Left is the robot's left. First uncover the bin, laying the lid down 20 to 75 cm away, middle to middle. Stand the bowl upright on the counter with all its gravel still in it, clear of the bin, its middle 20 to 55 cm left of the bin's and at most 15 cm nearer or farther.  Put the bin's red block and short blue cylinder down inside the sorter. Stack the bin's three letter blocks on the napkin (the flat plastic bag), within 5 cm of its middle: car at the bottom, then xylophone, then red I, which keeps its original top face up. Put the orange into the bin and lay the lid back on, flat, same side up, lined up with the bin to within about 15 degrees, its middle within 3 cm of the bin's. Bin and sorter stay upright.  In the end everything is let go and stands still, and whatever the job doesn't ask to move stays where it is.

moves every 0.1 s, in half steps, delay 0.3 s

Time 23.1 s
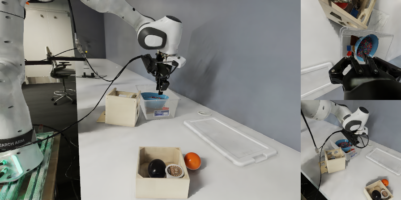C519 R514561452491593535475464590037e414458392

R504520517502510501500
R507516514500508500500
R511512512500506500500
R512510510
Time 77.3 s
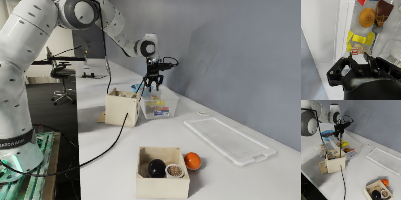C519 R509576507507600504408508461051e426477419

R505494504
R503494505
R503494505
R505496504
R504498501
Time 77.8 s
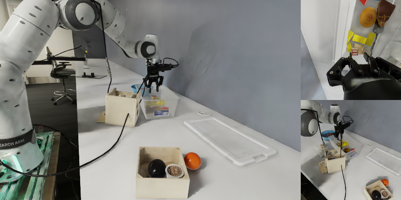C519 R509577507506600504409507460051e427478420

hold
hold
hold
hold
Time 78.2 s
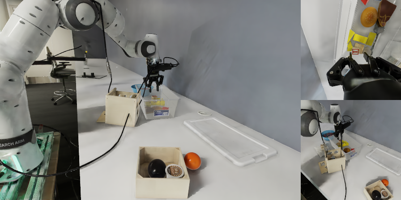C519 R509576508506600505409508459051e427478419

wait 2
R505510504
R509520508
R511538509
R512550510
R512552510
R512548510
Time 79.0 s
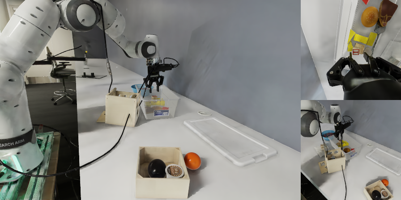C519 R510578508506600504409508458051e428479420

R511536509
R509526508
R508516506
R509510505
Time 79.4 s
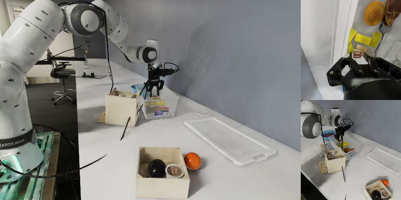C519 R511585509505600504409506458051e430482422

R507506504
R507502504
R507502504503502497466
R506500502503502497466
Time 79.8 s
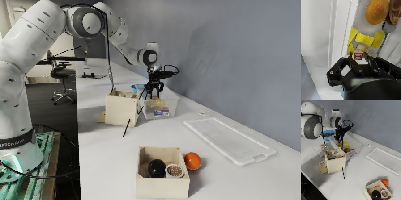C519 R511588509505600504409506458051e431484422

R506502502503502497460
R504502501500502497464
R503502500500502497469
R501502498500502497469
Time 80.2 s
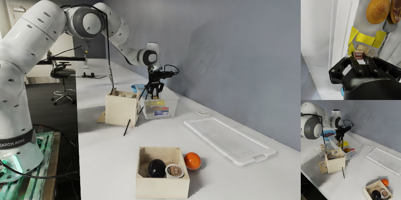C519 R511588510506600504409507458034e431484422

R495494493498502499469
R489486488
R487462487
R486436486
